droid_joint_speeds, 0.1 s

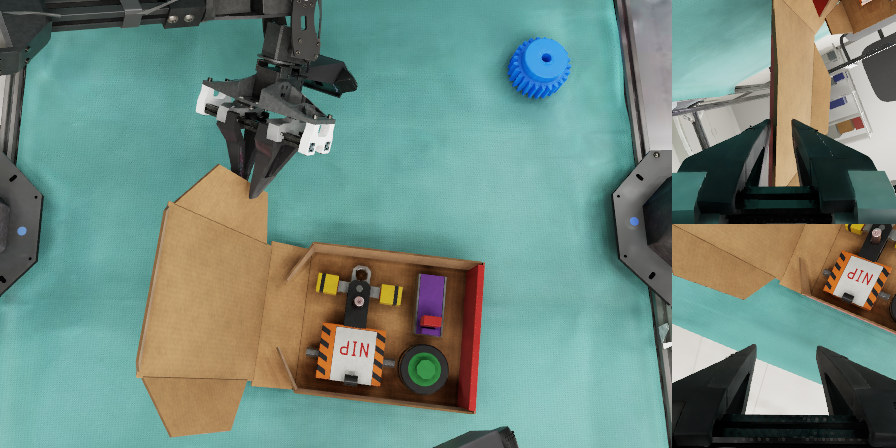R joints 44 28 -29 -36 88 123, -264 -22 241, 39 45 -80, 28 -89 -36, 43. L joints 25 30 -2 -42 105 -20, 27 92 146, -82 24 -51, -45 -82 35, 15. Camera -160 13 786, 22 -2 -98, -1 -100 2

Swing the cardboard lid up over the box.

[0.00, 0.00, 0.00, 0.00, 0.00, 0.00, 0.34, -0.07, 0.26, -0.41, -0.19, 0.16, -0.87, 0.79]
